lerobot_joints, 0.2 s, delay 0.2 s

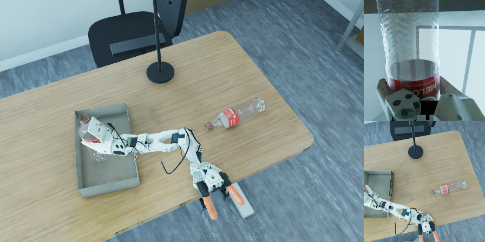R joints -57 21 3 -22 -88, 212 311 161, 55 83 -2, -84 55 -1, 67. Camera -386 282 1008, 51 -25 -82, -45 -89 0
{"j1.pos": -57.1, "j2.pos": 21.0, "j3.pos": 2.8, "j4.pos": -22.2, "j5.pos": -88.1, "grip.pos": 59}

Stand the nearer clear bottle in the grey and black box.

{"j1.pos": -57.5, "j2.pos": 21.4, "j3.pos": 3.7, "j4.pos": -23.6, "j5.pos": -88.8, "grip.pos": 23}
